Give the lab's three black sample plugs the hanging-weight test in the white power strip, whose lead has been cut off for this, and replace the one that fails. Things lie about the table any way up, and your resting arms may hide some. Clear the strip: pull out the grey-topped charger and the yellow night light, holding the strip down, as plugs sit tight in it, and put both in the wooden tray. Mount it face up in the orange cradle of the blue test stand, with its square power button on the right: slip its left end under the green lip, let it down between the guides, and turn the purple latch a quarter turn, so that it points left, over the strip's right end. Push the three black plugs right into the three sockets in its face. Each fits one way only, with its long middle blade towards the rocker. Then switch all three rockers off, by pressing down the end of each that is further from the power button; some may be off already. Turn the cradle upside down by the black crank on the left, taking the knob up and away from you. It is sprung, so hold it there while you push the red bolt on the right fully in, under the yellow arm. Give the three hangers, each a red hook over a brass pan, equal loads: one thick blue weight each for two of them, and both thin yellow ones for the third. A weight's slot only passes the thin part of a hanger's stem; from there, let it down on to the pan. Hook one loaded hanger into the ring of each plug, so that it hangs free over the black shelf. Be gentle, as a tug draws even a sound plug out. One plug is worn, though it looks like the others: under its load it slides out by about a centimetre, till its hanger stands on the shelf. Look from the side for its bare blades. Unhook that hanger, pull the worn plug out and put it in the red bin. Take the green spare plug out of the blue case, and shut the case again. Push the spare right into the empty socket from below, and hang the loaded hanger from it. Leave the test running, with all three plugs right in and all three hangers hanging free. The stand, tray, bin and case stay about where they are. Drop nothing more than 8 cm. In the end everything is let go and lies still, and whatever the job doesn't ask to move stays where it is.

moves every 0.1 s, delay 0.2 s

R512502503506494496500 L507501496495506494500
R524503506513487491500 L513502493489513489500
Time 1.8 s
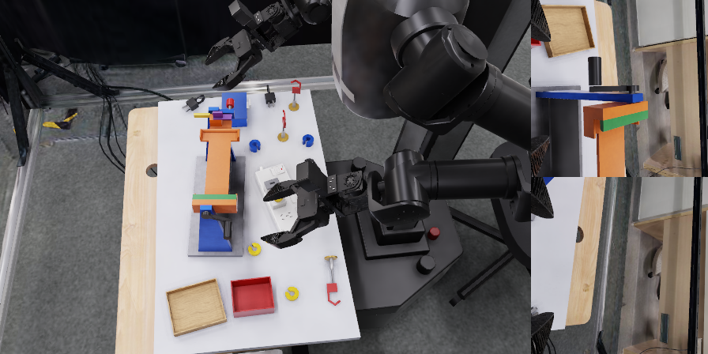C558 R457740485420556478473500596093e588689524 L493741378417556504505499600093e626671369

R533502511518481488500 L516499488484519485500e487492446
R537500512520478487500 L520500487483522483500e477493437
R539501513521476486500 L518497486483525483500
R538500511519475487500 L519498486484526483500
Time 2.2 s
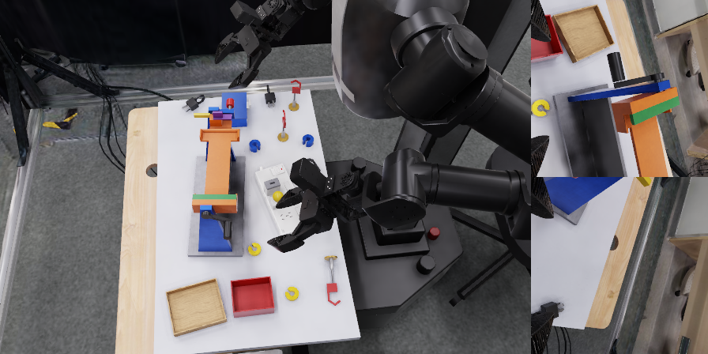C558 R468742488435572475454488588093e584685535 L500744375431572509525511596093e623669357

R539500509517474486500 L517497486485527483500
R541502510517473485500 L518499486486527483500
R539502511515472485500 L517499485488528483500
R540503512514472485500 L520501485489528482500
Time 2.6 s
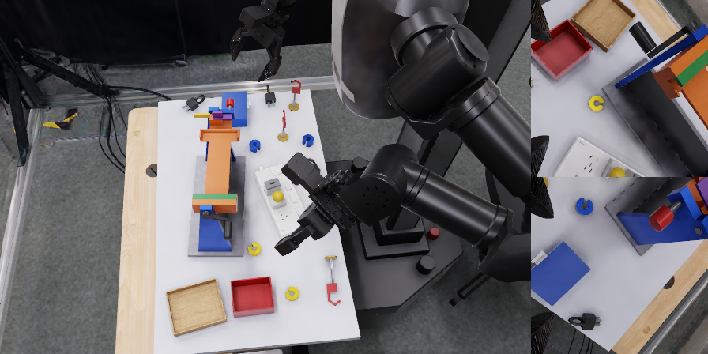C558 R488744494464591479420482557093e565672556 L511745369461591513565518574093e603663330

R536503513512474486500 L518501484490526484500
R534502511510476486500e447459514 L517502486492525485500
R525502509508482489500e460471507 L514502489494519488500
R516501509506487493500 L510501490495514491500
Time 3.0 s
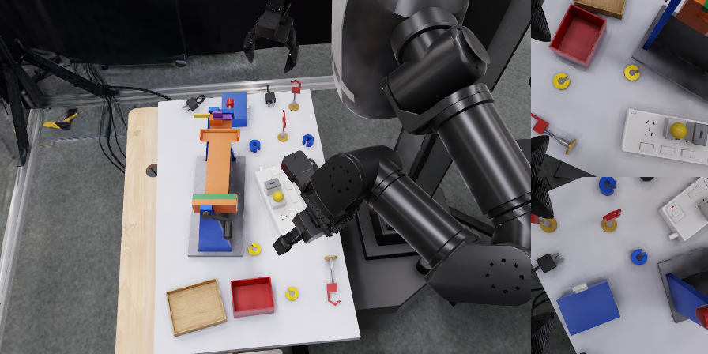C558 R502745497488598485404492526093e548659566 L519745366485598512588508547093e583652314

R507501504503493497500 L506501495498507495500
R503500502501497499500 L501501497
Le497495499
Le497495499
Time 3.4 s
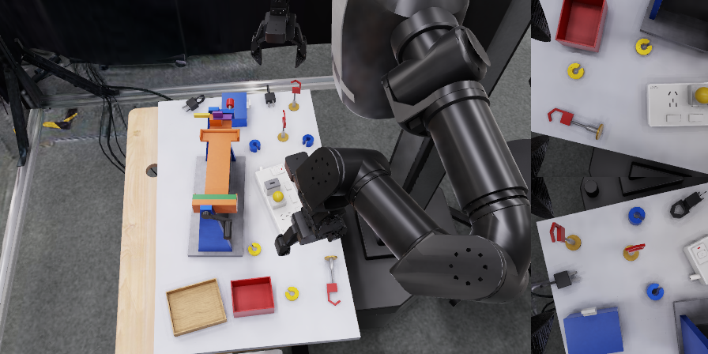C558 R508746500499600491401500510093e538652567 L522746363497600508595500532093e571643309

L499499498
hold
hold
hold
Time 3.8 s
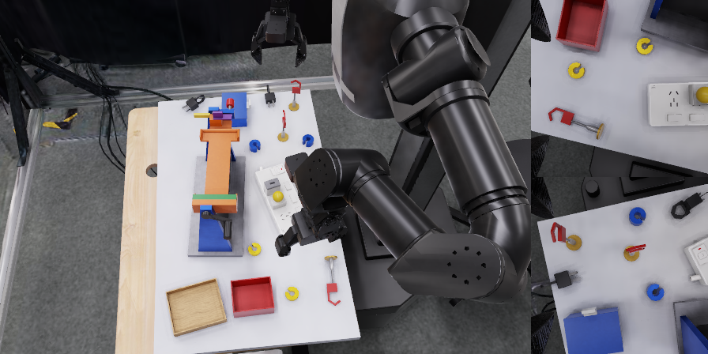C558 R508746500499600491400500510093e537651568 L522746362497600508595500532093e570642309

hold
R497505483497499500488 L494508519505500502495
R495510466495497500488 L489515536510500504495
R493516451492496499474 L485523554514499505488
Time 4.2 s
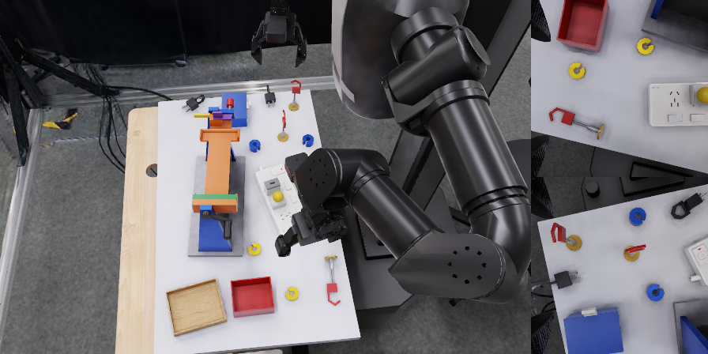C558 R508746499499600491400500509092e537653567 L522746363497600509595500532092e571644310

R492519444491495499479 L485527563516498504490
R492522443491495500470 L485527568518499504485
R494524442491495500479 L484527565518499505489
R496526444491496500471 L483528562517498505486
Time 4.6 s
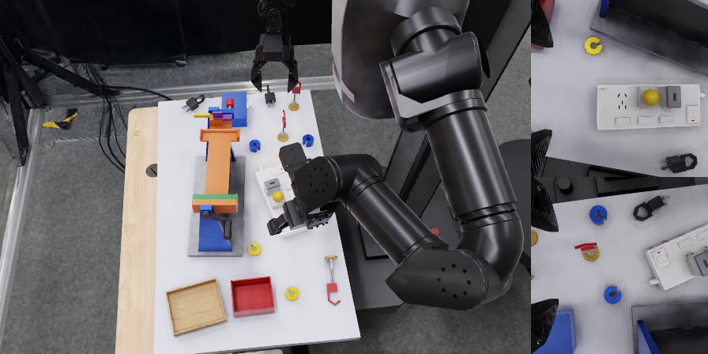C558 R505752480501598480400501503066e532666559 L515754384489595528594501533081e574660315

R496527445490496500480 L484529562516498504490
R498530447491495500471 L485526558515499504487
R498532449491496500480 L486523553514499504491
R499530452492496500476 L489519539510499503491
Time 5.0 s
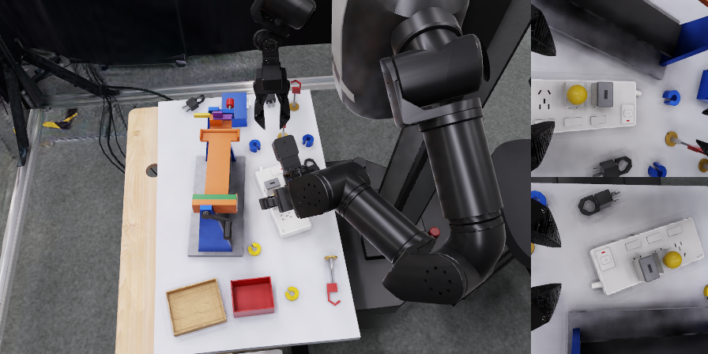C558 R504762457503594466400501496035e528678548 L507764410481585549594501534066e576676326

R500529459493497500485 L493515530507499502495
R501523468495497500483 L496508515503499501500
R500518478497498500490 L499503505
R500510488
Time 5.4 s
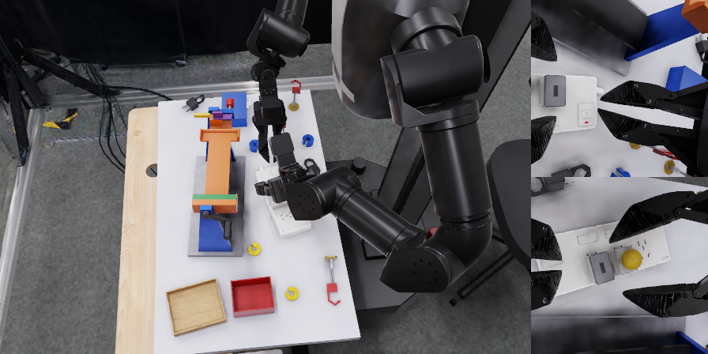C558 R503773438505589456400500490007e527686539 L503770425477577560594500535057e576685334

R499503496
hold
hold
hold
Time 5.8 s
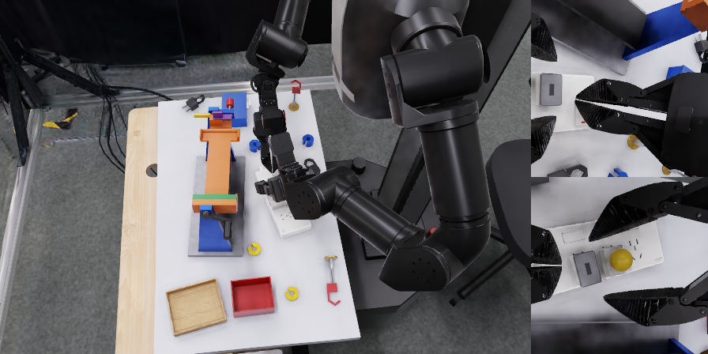C558 R504776434506589454401501489000e526688535 L503771425477577560593500536057e576686335

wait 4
R499508500
R500515500
R501517501
R503514501
R502511501
R503510501500501500500
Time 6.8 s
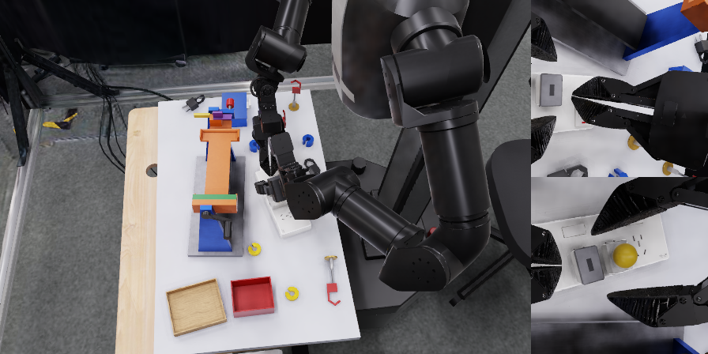C558 R503781433505589454401500489000e527689534 L503771425477577560593500536057e576686335

R503509501
R503509500
R501509500
R502507500
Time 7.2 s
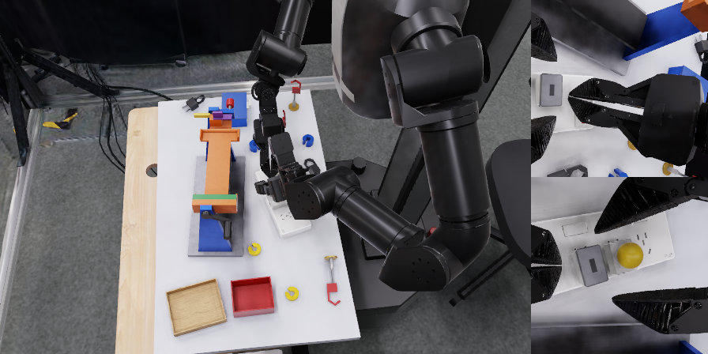C558 R503784433504589454401499490000e528690533 L503771425477577560593500536057e576686335

R503504501
R502502501
R502502501
R502502501
